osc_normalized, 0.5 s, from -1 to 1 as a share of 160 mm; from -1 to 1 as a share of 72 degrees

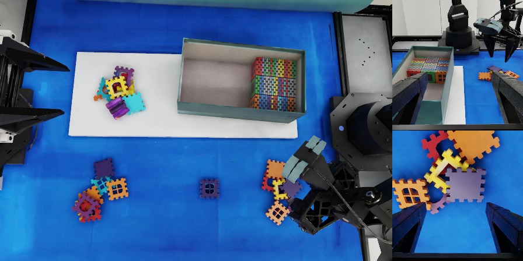R -150 -258 73, 7 14 -99, 72 -69 -4, 58. L -2 188 297, -1 -100 2, -100 1 2, 61. Camera -130 10 655, 20 -5 -98, 1 -100 6

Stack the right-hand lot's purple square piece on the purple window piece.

[0.007, 0.006, -0.008, 0.003, -0.003, -0.002, -0.90, 0.000, 0.000, 0.000, 0.000, 0.000, 0.000, -0.98]
